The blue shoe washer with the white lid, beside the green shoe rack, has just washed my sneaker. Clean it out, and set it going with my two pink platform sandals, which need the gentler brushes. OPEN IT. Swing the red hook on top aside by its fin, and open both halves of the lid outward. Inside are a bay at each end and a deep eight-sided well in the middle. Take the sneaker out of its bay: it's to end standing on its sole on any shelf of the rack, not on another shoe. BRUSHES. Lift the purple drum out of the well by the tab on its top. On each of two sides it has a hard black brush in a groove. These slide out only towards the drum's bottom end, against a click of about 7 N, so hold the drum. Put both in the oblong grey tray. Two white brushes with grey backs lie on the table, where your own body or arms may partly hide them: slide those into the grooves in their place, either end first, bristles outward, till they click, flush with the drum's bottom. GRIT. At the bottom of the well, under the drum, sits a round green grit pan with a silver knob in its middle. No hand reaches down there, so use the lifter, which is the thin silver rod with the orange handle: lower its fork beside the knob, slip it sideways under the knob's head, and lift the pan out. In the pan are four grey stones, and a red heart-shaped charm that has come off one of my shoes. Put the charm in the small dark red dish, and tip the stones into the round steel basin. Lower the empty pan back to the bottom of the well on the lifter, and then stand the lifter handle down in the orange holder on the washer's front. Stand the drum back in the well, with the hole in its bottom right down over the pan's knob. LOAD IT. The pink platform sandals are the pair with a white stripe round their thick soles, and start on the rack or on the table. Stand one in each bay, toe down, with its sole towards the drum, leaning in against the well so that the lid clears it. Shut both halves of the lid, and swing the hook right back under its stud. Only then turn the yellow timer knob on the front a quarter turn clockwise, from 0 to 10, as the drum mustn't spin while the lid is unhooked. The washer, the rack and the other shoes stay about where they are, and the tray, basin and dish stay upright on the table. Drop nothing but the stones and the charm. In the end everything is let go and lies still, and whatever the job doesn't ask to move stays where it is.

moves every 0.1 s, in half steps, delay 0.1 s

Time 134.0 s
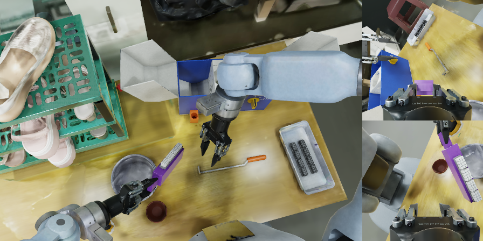C574 R522735284485582445443538573044e611627305 L485736271569557545482574435030e398625189

R532556499512514489500 L507494504479500506490
R537560494512516487500 L508492507479500508490
R540558493512516489500 L509494505479500508490
R543558496512516489500e504492495 L511496505479502506490
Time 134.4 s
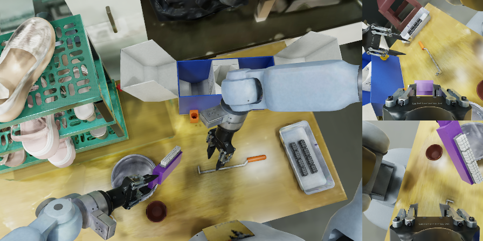C574 R528747285486589456454534582044e611627305 L486735272565567536481560422030e398623192

R545558497512516489500e495484496 L509496505477500506490
R529532500508508494500 L505496506488500505490
R532530503508506494500 L508500502489502507490
R542542514513510491500e492486498 L516506496480498511490
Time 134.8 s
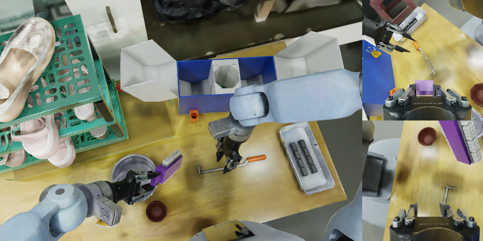C574 R534756285488592464463530588044e611626304 L488735273562573528480549415030e398622198

R553552510514512489500e486482498 L522504496478498512490
R536528506511506493500 L517500492488502507490
R537524509511504493500 L518504489488502507490
R546534520515506490500e484484499 L525510487480496511490
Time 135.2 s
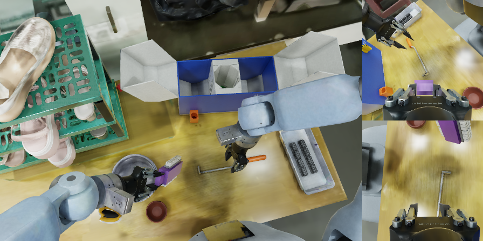C574 R542765287492596473469523592044e610624304 L491736272556580520480537409030e401617209

R559542520516506488500e474482503 L532510484480498513490
R538522513511502493500 L522506488488502507490e512492543
R536522513510504495500 L525510485489500507490e514494546
R548532522515506492500e474490505 L533514481484494512490
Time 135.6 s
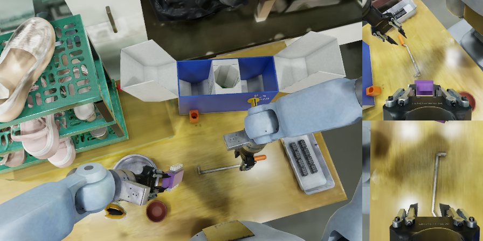C574 R551771290496598483473516595044e606622305 L495738271549586513482525405030e406613222

R563540521516508488500e464492508 L544516471481496515490
R540522514511504491500 L528508481489500507490
R538522511511504493500 L528510483489500507490
R549532519515506490500e470506510 L530516482484496512490
